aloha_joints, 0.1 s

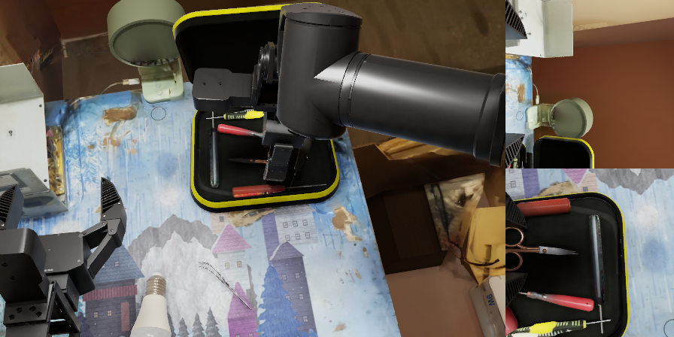R joints -73 -8 94 -56 -29 58 51, 515 -50 38, -6 12 -99, 96 -28 -9, 49. L joints 19 9 3 -136 8 38 -5, 477 222 216, 95 -15 -27, -15 -99 0, 94. Camera 161 74 863, 39 -10 -92, -25 -97 0
[0.333, 0.160, 0.053, -2.377, 0.139, 0.666, -0.080, 1.00, -1.281, -0.140, 1.640, -0.973, -0.506, 1.005, 0.884, 0.51]

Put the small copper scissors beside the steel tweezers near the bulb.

[0.333, 0.160, 0.053, -2.377, 0.139, 0.666, -0.080, 1.00, -1.337, -0.185, 1.628, -1.083, -0.530, 1.073, 0.891, 0.36]
